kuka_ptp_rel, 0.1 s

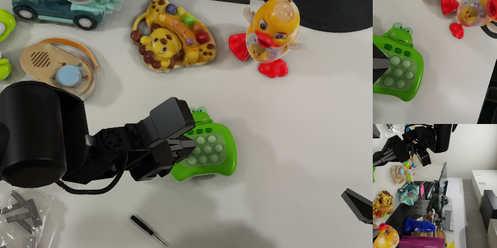R joints 19 -97 27 -116 -68 -43 28, 354 -224 254, 42 90 -9, 90 -43 0, 106. L joints -55 47 -77 -121 70 48 16, 378 8 72, 33 -56 -76, -87 -50 0, 0. Camera 150 -26 954, 29 4 -96, 13 -99 0

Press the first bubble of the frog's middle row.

R: GRIP(106.2)
L: PTP_REL {A1 -0.17, A2 0.04, A3 0.16, A4 -0.16, A5 0.21, A6 0.17, A7 0.08}
